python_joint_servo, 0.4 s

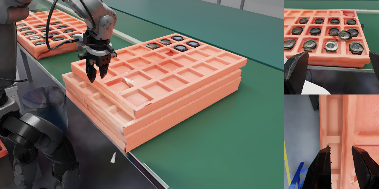R joints -10 -123 96 25 53 -72 39, 47 -383 136, 8 24 -97, 95 -31 0, 26. L joints 81 48 32 -50 -50 -20 -6, 164 216 164, 93 -24 -27, -25 -97 -1, 80. Camera -396 -799 460, 72 44 -53, 53 -85 1
right.servo_j([-0.175, -2.155, 1.681, 0.443, 0.925, -1.261, 0.686])
right.gripper.move(0.026)
left.servo_j([1.415, 0.846, 0.554, -0.878, -0.872, -0.354, -0.110])
left.gripper.move(0.080)

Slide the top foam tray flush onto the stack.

right.servo_j([-0.177, -2.137, 1.647, 0.474, 0.951, -1.218, 0.734])
right.gripper.move(0.027)
